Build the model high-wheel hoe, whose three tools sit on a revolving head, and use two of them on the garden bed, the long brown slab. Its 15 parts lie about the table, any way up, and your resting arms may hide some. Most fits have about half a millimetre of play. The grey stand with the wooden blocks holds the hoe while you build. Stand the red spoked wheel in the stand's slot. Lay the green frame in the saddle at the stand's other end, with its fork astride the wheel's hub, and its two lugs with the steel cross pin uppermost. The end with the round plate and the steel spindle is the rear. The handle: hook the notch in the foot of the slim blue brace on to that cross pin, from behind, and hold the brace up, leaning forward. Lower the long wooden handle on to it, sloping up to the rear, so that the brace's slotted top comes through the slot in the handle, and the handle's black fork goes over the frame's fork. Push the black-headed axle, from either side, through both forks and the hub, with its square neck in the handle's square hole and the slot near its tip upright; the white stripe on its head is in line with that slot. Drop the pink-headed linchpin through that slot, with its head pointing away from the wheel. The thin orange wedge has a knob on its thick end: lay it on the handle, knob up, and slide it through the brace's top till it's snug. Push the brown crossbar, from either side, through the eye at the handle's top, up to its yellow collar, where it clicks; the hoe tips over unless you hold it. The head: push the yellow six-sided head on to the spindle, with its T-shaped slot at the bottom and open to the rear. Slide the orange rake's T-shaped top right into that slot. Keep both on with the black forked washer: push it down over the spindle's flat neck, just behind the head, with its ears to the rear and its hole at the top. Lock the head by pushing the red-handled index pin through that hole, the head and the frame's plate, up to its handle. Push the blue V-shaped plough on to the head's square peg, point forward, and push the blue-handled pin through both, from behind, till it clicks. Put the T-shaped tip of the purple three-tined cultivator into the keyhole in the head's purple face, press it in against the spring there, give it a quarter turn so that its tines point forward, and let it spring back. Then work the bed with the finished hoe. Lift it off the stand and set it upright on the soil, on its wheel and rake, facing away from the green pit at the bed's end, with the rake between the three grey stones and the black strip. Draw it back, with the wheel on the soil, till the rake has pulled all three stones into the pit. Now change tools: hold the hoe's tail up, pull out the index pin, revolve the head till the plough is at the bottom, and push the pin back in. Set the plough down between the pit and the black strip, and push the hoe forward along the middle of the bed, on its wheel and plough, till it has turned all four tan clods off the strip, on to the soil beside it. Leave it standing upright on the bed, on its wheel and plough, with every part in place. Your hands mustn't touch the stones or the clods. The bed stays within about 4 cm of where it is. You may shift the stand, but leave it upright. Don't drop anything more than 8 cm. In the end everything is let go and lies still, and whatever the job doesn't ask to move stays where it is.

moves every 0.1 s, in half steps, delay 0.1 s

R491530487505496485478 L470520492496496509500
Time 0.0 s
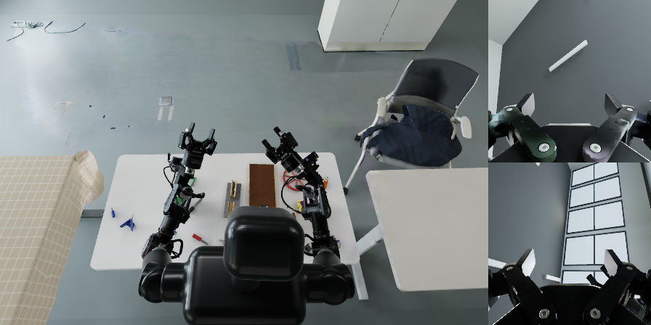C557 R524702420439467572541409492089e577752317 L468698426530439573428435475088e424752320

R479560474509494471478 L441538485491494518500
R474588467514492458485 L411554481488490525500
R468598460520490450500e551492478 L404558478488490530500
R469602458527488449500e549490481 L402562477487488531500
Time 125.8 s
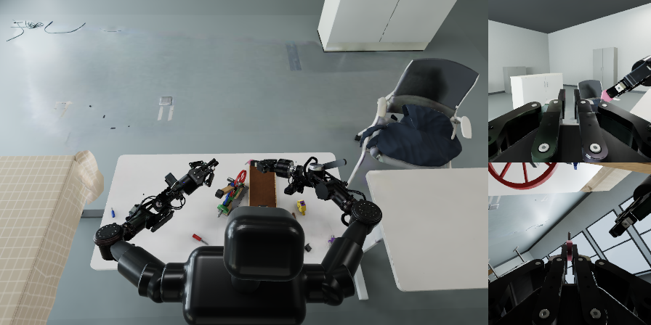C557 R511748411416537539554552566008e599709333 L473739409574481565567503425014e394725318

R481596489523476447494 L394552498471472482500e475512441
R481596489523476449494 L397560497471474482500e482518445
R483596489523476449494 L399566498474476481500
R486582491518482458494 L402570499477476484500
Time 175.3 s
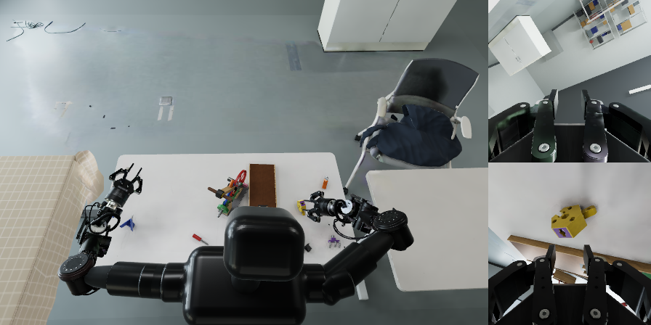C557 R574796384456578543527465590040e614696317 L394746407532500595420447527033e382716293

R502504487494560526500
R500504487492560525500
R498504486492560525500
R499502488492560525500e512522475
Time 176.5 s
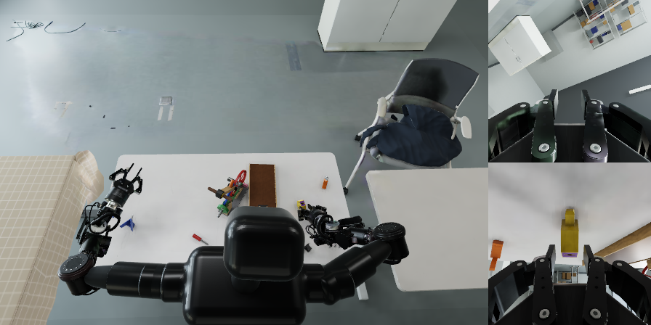C557 R577805387483571568597499524040e616709313 L394746407532500595420447527033e382716293

R499504506
hold
hold
hold
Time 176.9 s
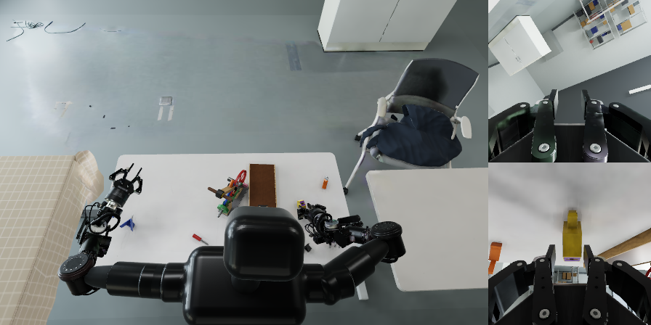C557 R578806388483571568597499524040e615710314 L394746407532500595420447527033e382716293

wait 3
R500482500503484495529
R501466498508466488529
R508456502513454482518
R506458501512446479500
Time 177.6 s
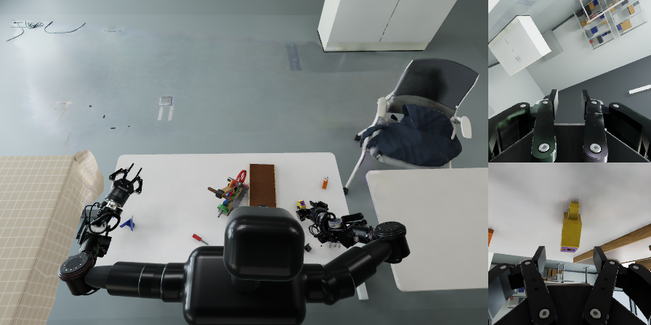C557 R576802388475569568591493541066e616706313 L394746407532500595420447527033e382716293

R512466503513444477500
R513472504516442477500
R512482503516442477500
R511488505516444477500
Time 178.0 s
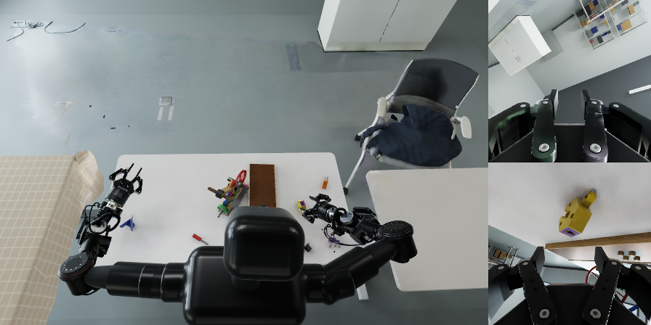C557 R576795388458568559562475574068e617701311 L394746407532500595420447527033e382716293

R507500503515442478500e494514513
R507508503515442478500e489522519
R510518503514446480500
R508524502514448480500
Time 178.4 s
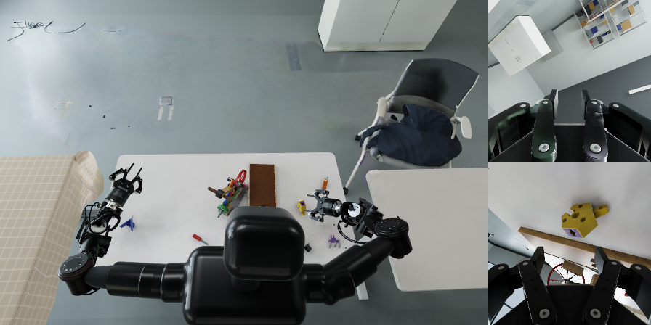C557 R576795387445570546520458589068e615703315 L394746407532500595420447527033e382716293

R506528501511456483500
R504526500507464486500
R506524501506472487500
R507524499507478490500
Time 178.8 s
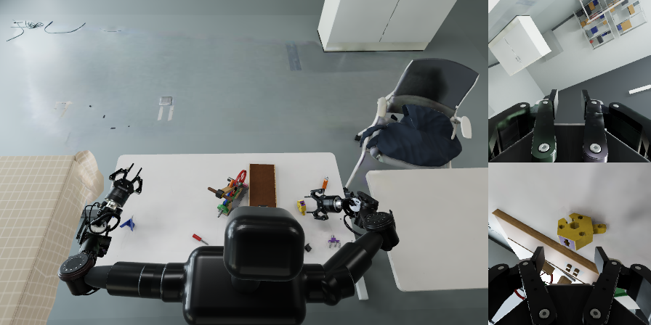C557 R576800387441574533487451586068e610709321 L394746407532500595420447527033e382716293

R503516499504490495500
R503506499
hold
hold
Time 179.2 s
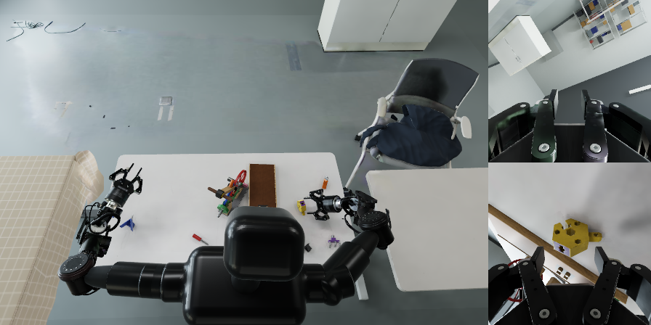C557 R576803387441575531480450584068e608711323 L394746407532500595420447527033e382716293

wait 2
R498500499502488492473
R497502501502474486473
R494496508505464480482
R497500507508460475500
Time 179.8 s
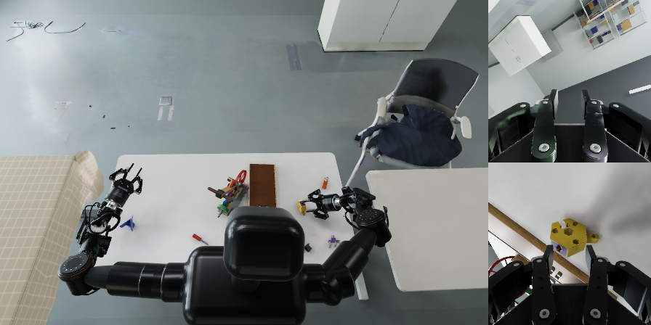C557 R576804386443579524465451580043e606711326 L394746407532500595420447527033e382716293

R493498510510454474500
R491498509509448471500
R491496509512444470500
R490496511512442470500
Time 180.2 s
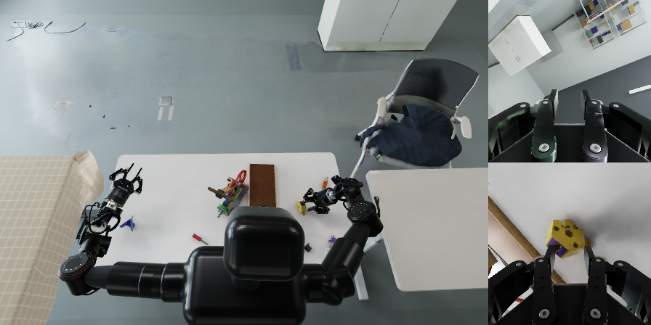C557 R575805385455589510430458558041e600709332 L394746407532500595420447527033e382716293

R489496508509444471500
R489496508509444471500
R490498506509448473500
R489498508508452475500
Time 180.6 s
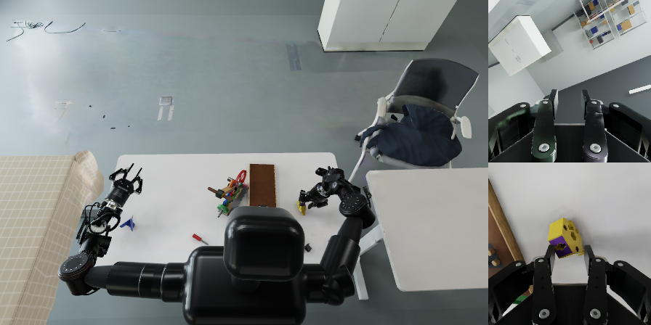C557 R575806385474596501406474520041e594705336 L394746407532500595420447527033e382716293

R493500505506458478500
R496502505505464480500
R499504502504470482500
R500504500503474484500
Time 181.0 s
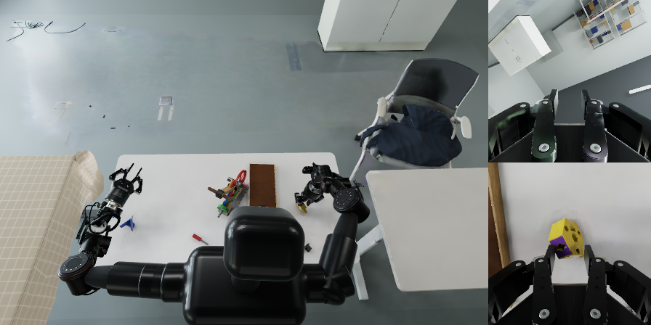C557 R574805386487599500401487494041e589703339 L394746407532500595420447527033e382716293

R503504499502478483500
R504506500501480485500
R507506499501488489500
R510506498501496494500e488492506
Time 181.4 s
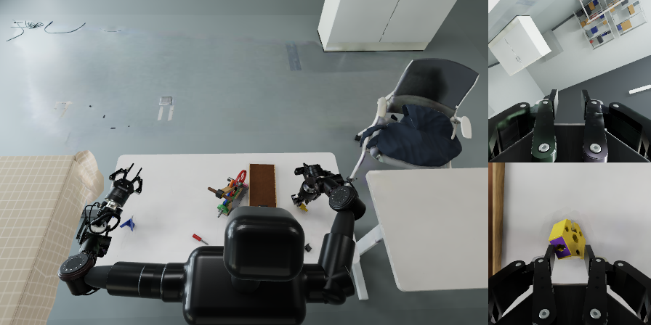C557 R572806386496600500403497477042e586701341 L394746407532500595420447527033e382716293

R512504499e491494505
R513504500
R512504499
R510504498
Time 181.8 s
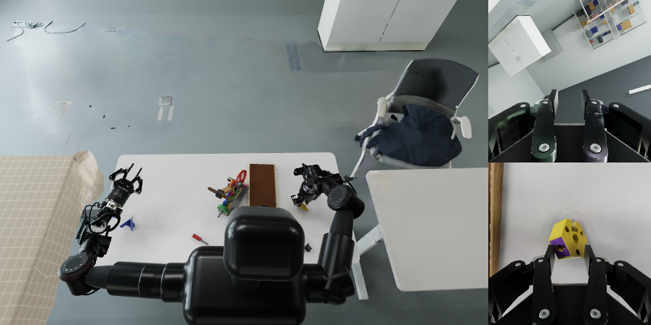C557 R573806386498600500403498476042e584700341 L394746407532500595420447527033e382716293

R507502499
hold
hold
hold
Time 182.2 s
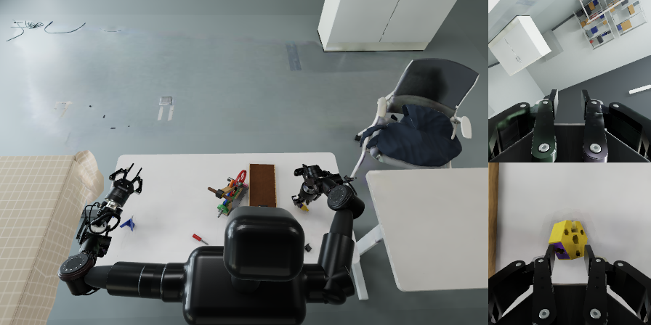C557 R574806386499600500403499476041e584700342 L394746407532500595420447527033e382716293

R505512507500490500500
R509522513500480500500
R506530505500488500500
R502526501
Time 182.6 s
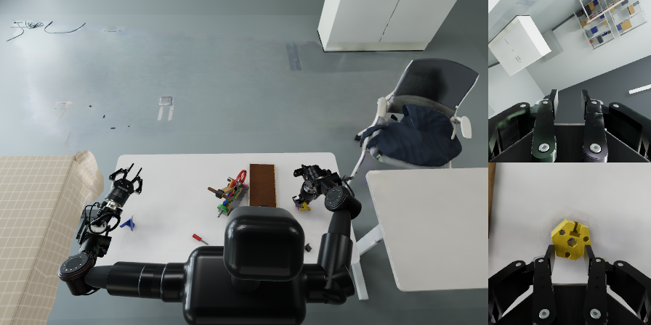C557 R575809387499600500405499468041e583703342 L394746407532500595420447527033e382716293

R499522497
R498512499e482506505
R497512501e481504507
R500518500
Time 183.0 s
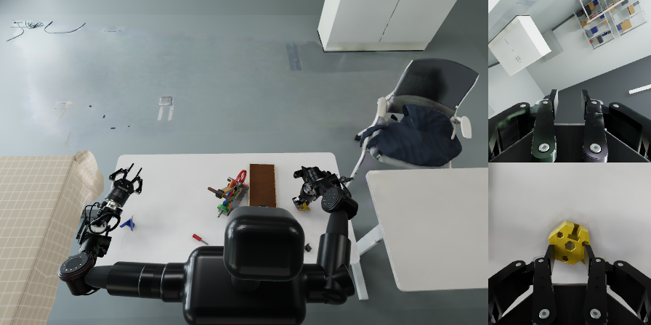C557 R575812387498600500405499468041e581705343 L394746407532500595420447527033e382716293

R498522499
R498528499
R498532499
R498532499
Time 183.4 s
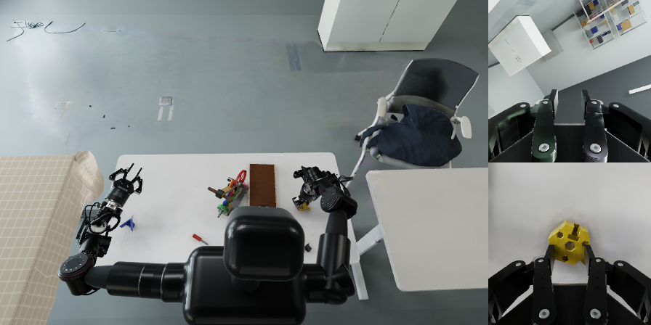C557 R575812388499600501405499468041e580705343 L394746407532500595420447527033e382716293

R498532499
R498532499
R498532499
R498532499
R498532499
R498532499
R498532499
R498532499
R498532499
R498532499
R498532499
R498532499
R498532499500498500460
R498532499500498500460
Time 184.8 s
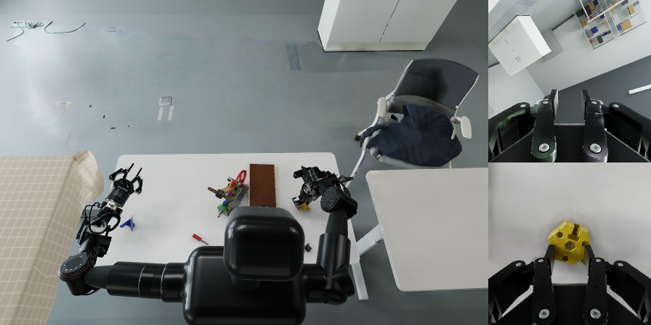C557 R575812387499600501405499468036e581705343 L394746407532500595420447527033e382716293

R500500500500500500470
R500500500500500500489
hold
hold
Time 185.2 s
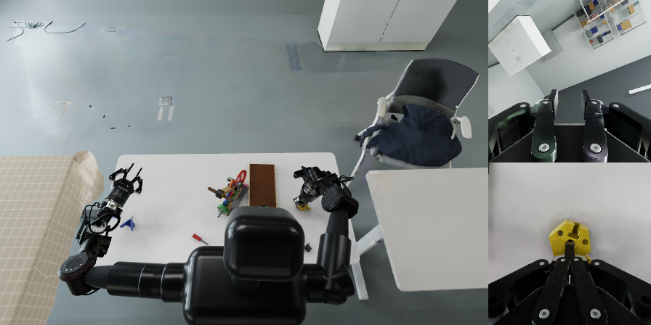C557 R575811387499600501405499468000e581704343 L394746407532500595420447527033e382716293

R500500500500500500540
R500500500500500500540
R500500500500500500531
R500500500500500500512
hold
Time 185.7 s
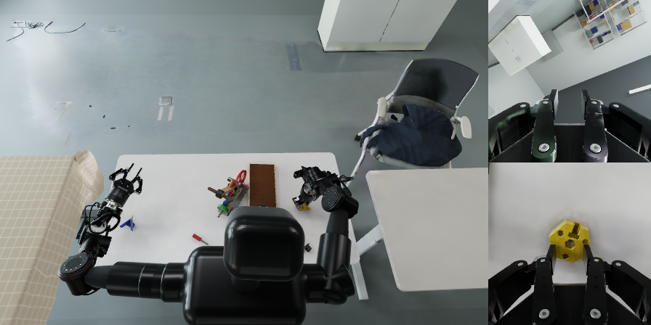C557 R575811387499600501405499468039e581703343 L394746407532500595420447527033e382716293

hold
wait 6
R500484500
R500470500
R498460504
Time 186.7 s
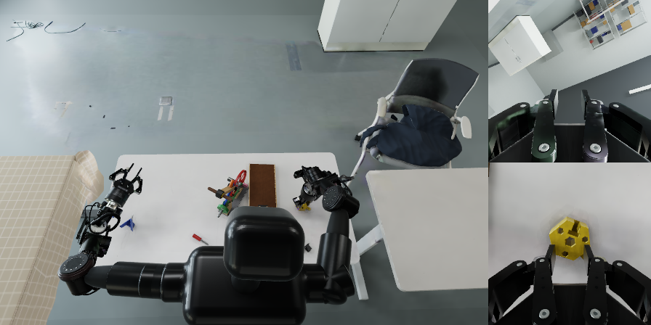C557 R576810387499600500405499468040e582702342 L394746407532500595420447527033e382716293

R496460503
R496460503
R498462504
R498476504e490476502
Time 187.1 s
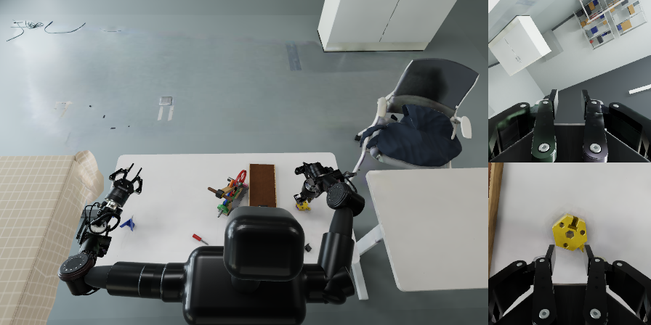C557 R576802387499600500405499468040e583696342 L394746407532500595420447527033e382716293

R498492504e488486503
hold
hold
R497498501
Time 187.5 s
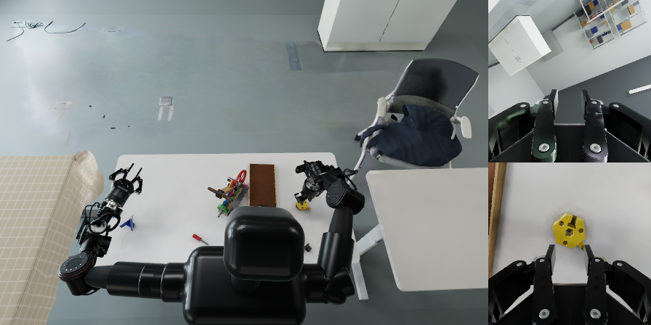C557 R576800387499600500405499468040e582693342 L394746407532500595420447527033e382716293

R497498501
hold
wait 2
R507504499505486504487
R516508494508472506487
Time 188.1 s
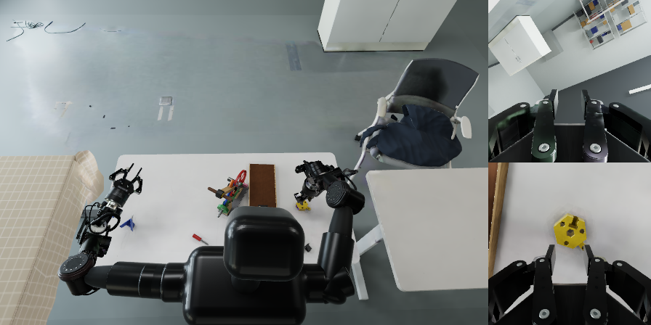C557 R576800387498600501406499466038e583693342 L394746407532500595420447527033e382716293

R522514486511460510491
R525516485514450513500
R529518481514450513500
R528520478513454511500
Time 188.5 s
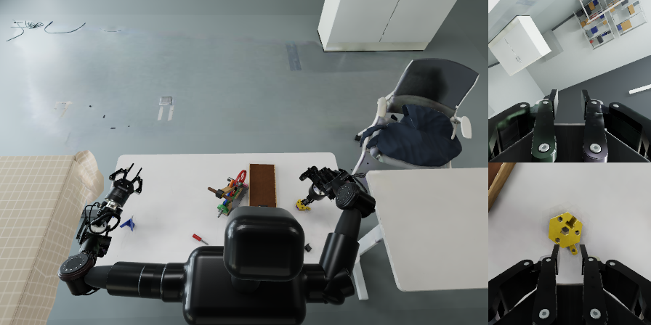C557 R580803386489599510423497437028e589692339 L394746407532500595420447527033e382716293

R525518481509462509500
R520514485507468508500
R518512491506476505500
R516510490505480504500
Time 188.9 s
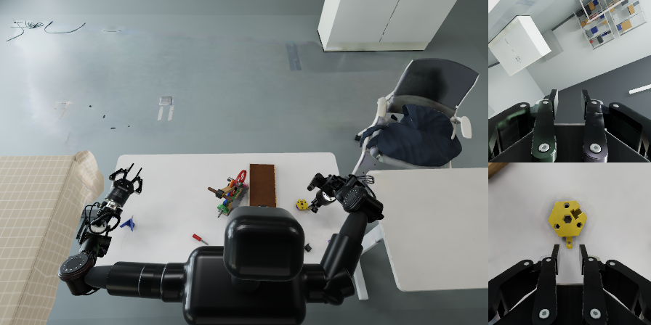C557 R585805383479597513443499418028e594693336 L394746407532500595420447527033e382716293

R508506493501490503500
R506504496
hold
R499502497
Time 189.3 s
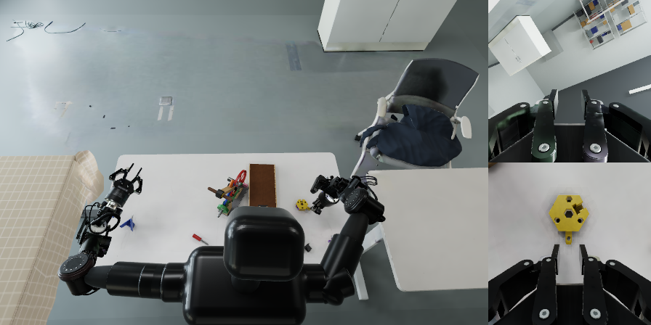C557 R587806383477596513449499414028e595695336 L394746407532500595420447527033e382716293

R499502497
R499502497
R499502497
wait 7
R496514503
R494526504
R496520500
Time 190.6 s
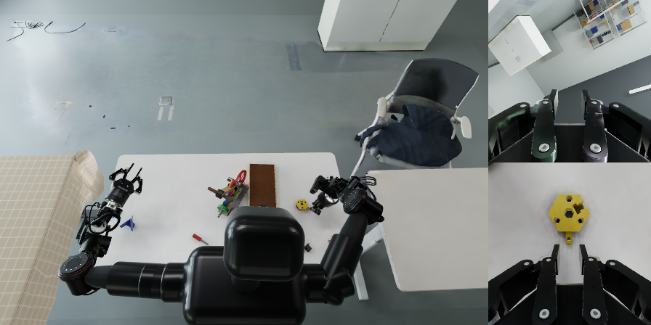C557 R586808382477596513448499414028e595696336 L394746407532500595420447527033e382716293

R496516503
R497518507
R496520505
R497512501
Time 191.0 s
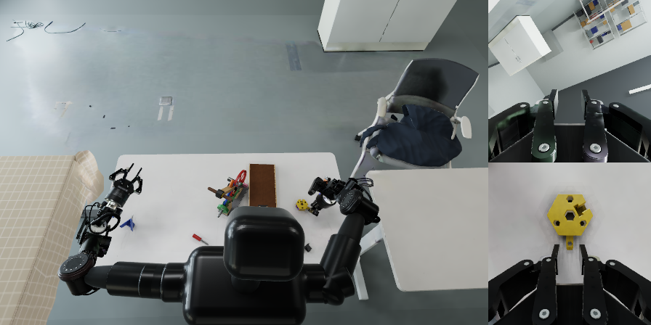C557 R585812383477596512448499414028e594700337 L394746407532500595420447527033e382716293

R499510502
R497510505
R496514503502500501500
R496514503
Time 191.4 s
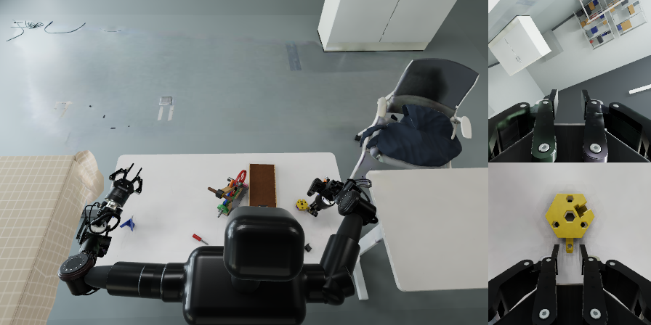C557 R585815383477596513448499414028e593702337 L394746407532500595420447527033e382716293

R498512504
R498504504
hold
hold
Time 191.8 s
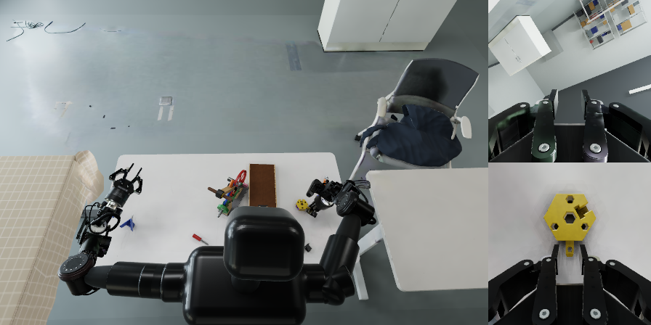C557 R584816383477596513448499414028e593704337 L394746407532500595420447527033e382716293

hold
R499500502502500501473
R500500500502500501473
R502500501501500498486
R502498501501500498491
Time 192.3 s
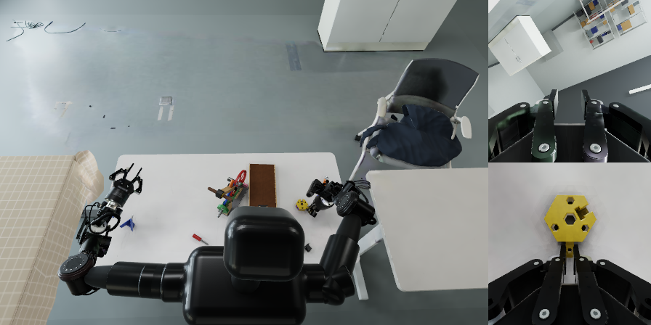C557 R584816383476596514448499414011e593704337 L394746407532500595420447527033e382716293

R502498501500500500491
R502500501500500500491
hold
hold
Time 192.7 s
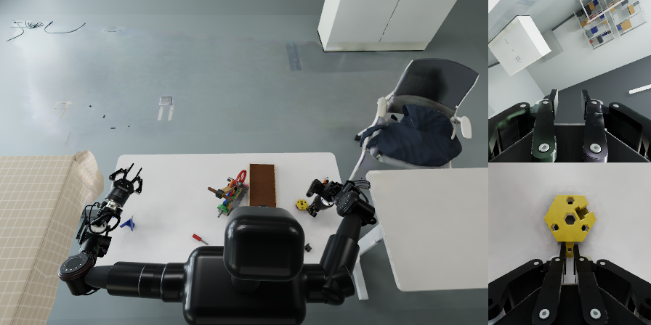C557 R584816383476596513448499414011e593704337 L394746407532500595420447527033e382716293

hold
hold
R502472501 L500500500500500500529
R502444501 L500500500500500500529
R475426515507492499491 L520476501496500503518
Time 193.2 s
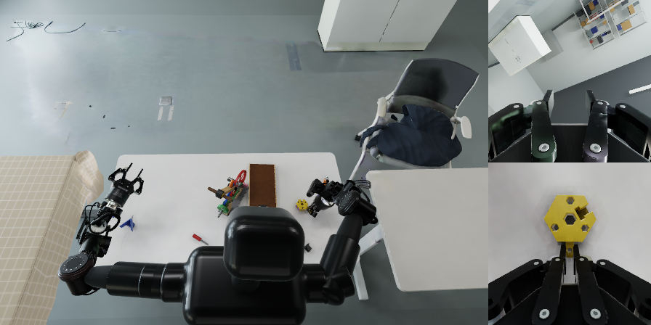C557 R584813383476596513448499414011e593701337 L394746407532500595420447527052e382714293

R445424522513486500491 L540452499494502504500
R425422526515482501491 L566428496495504506500
R422422529518480500491 L580426496492504507500
R418424531520480501491 L589426494491506509500
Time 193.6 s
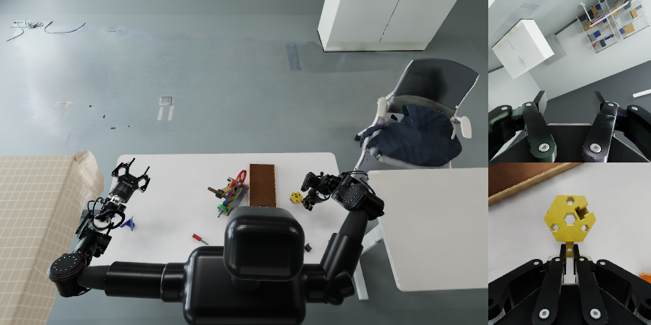C557 R573798387475595519457507410011e592687336 L404736407532505595421447530062e380704291

R415424530517478502491 L591426495491506509500
R415424528517478502491 L597432496491506509500
R415424530520480501491e486464491 L602436496491506509500
R415426528518480500491e486468493 L607442494491506509500
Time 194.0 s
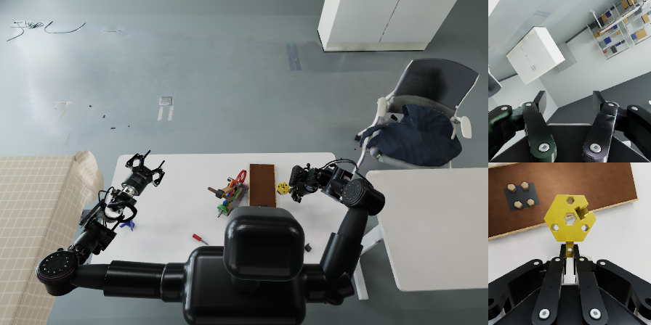C557 R556784393471592527471519406011e588677335 L423724406534516593425445537062e381693290

R415424528517478502491 L609446495493506510500
R417424529520478501491 L616456494494508508500
R415426528520480501491 L622462495493508505500
R415426528518480500491 L624474496492508507500
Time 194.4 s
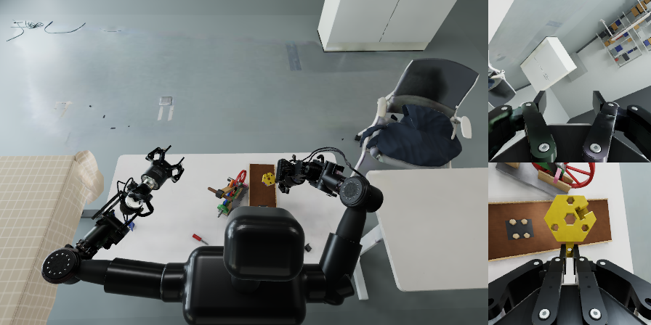C557 R539769399465587534485531406011e583671334 L444717405535527590431443544062e382699297

R415424528518478500491 L629486496492510507500
R417424529520478501491 L628500493490510506500
R417424529520480501491 L623510493491508509500
R421428526518482500491 L612518494495506511500
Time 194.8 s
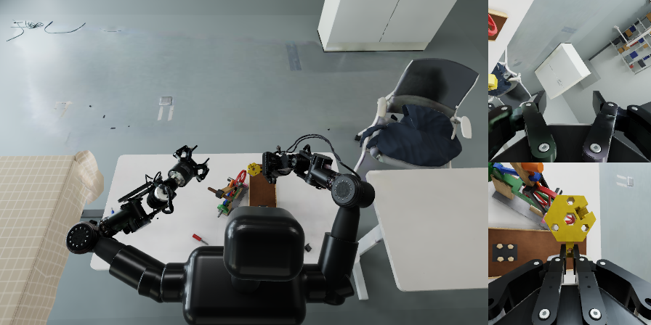C557 R522754405460582540499543410011e576666334 L468718404537537585435444552062e389702318

R423432525516482499491 L609528495493508510500
R441446520513484500491 L591532495492506507500
R456458517511488501491e483500503 L573532495495504506500
R468470511507492499491 L551530496496504505500e544482533
